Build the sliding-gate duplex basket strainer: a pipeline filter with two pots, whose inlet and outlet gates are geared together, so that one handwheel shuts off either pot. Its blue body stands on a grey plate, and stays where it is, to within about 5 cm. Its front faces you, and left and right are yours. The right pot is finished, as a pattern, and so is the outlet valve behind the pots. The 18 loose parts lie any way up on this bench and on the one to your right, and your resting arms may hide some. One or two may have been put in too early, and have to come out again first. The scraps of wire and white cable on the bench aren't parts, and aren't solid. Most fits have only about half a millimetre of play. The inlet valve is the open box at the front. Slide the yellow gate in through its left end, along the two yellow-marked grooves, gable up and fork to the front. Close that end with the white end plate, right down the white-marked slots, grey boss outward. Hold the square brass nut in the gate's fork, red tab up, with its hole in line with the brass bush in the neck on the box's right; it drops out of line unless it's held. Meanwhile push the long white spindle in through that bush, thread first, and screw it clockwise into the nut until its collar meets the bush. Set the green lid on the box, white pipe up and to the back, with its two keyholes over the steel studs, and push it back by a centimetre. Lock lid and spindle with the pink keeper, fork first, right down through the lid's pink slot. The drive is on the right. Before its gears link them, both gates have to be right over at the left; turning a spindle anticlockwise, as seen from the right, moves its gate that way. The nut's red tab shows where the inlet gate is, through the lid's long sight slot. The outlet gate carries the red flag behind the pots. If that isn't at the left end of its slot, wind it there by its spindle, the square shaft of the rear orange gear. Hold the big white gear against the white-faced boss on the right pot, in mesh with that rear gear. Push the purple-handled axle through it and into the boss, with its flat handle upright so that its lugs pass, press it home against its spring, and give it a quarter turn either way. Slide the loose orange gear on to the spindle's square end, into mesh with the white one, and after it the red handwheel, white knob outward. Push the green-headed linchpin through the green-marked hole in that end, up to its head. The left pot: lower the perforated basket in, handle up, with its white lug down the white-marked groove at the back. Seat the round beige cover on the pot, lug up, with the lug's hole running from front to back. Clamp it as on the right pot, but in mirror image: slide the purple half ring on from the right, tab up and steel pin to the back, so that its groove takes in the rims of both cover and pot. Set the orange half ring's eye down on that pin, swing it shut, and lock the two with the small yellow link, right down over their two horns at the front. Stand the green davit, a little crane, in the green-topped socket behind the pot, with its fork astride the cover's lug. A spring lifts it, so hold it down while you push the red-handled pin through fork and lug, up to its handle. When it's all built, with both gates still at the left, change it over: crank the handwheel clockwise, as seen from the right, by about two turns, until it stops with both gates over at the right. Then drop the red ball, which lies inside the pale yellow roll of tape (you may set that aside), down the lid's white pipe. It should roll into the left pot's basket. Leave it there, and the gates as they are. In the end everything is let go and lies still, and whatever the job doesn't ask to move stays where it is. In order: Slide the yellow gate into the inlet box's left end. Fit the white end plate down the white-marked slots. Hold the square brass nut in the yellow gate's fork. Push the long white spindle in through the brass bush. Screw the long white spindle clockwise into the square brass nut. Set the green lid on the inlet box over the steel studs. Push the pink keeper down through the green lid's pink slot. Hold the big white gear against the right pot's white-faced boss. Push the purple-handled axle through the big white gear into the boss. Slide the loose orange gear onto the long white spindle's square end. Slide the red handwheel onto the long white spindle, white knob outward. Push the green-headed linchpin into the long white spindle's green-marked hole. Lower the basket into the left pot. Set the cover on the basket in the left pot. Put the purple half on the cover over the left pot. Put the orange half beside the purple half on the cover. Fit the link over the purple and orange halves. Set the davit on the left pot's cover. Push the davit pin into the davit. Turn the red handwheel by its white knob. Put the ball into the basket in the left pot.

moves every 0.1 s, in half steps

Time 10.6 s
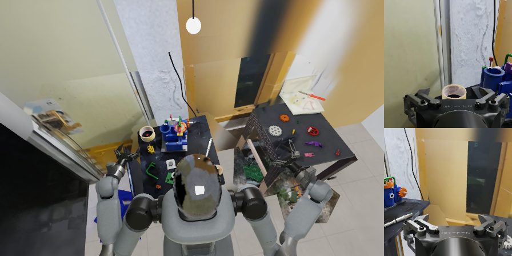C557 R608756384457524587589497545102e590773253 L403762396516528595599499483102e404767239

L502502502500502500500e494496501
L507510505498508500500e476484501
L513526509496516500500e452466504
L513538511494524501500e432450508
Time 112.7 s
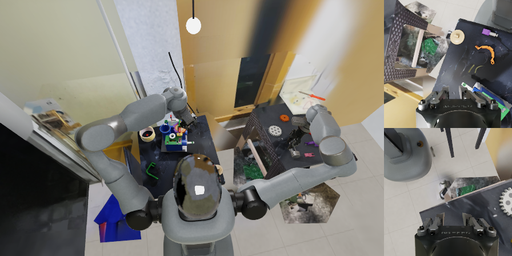C557 R641782398486599493514509599039e626669326 L497734399528596508419528449022e411639334

R574516494504492483500 L533480488510524501500
R542508495503494492500 L521488492506514501500
R542510497501494492500 L519490492506514501500
R560514499502490486500 L523490491508520501500
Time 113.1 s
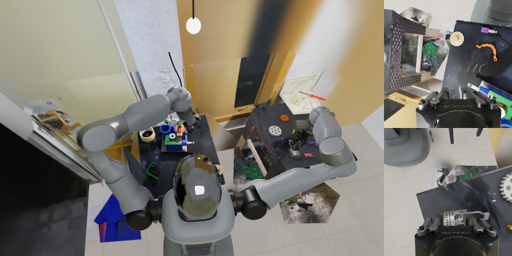C557 R653784397496600494508506599039e627670326 L502731397529595510413530462022e413639334

R572518496502490484500 L531486486508524501500
R572520492500490484500 L527490487508524501500
R572520492498490484500 L525492491510524501500e497508510
R564520493498490486500 L521496492508522501500e495510513
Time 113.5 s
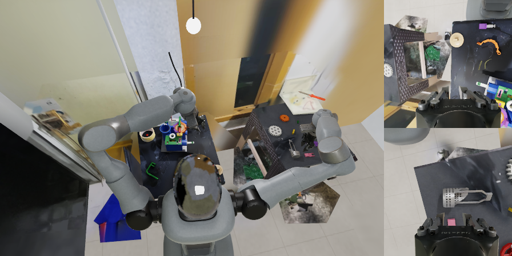C557 R667788396508600495500505600039e627672328 L507729395530595511407531480022e413639334

R544514495501494490500 L515498490504514500500
R534512496499494492500 L506500497
R534510498497492492500
R532510498497494492500
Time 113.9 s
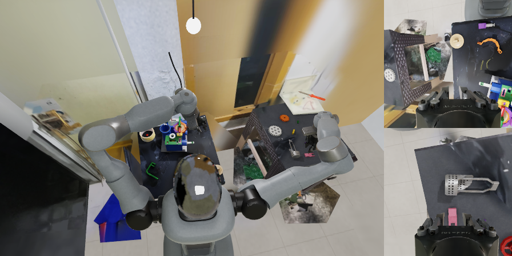C557 R674791396513599495496506600039e627673329 L509729394530595511407532484022e413639335

R528508499499496492500
R522506499499496494500
R518504500500496496500
R514504500500496496500
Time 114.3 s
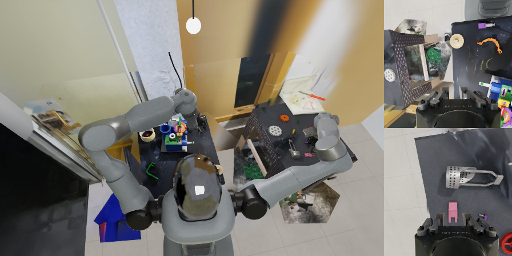C557 R679792396518598495493507600039e627674331 L509729394530595511407532484022e413639335

R512502499 Le495508509
R512504499500498496500 Le493510511
R514504498
R512504497498498496500
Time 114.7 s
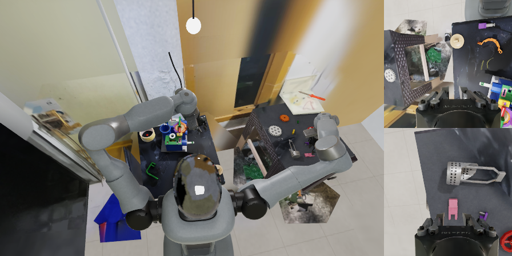C557 R681793395520598495491507599039e627674331 L509729394531595511407532484022e412641336

R508502499
Re504506496
R502498504e505506493
hold
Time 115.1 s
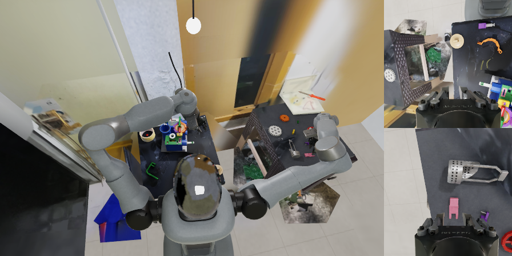C557 R681793395521598494491508599039e627675331 L509729394530595511407532484022e412641336

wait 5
R502504500
R504508500
R504512500
R504512500
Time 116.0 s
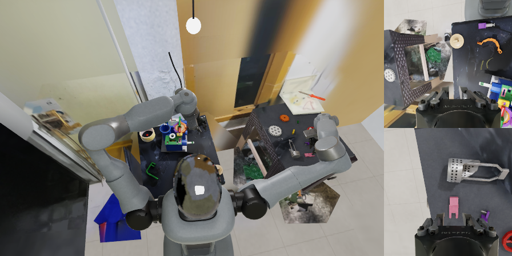C557 R682794395521598494491508599039e628676331 L509729394530595511407532484022e412641336

R504512502
R504512502
R504512500502502500500
R504512500
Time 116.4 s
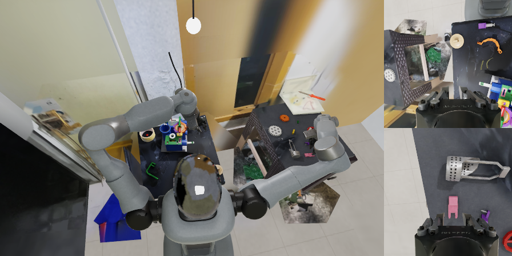C557 R683796396521598495492507599039e628678332 L509729394530595511407532484022e412641336

R504514500
R504514500
R504512500
R504512500
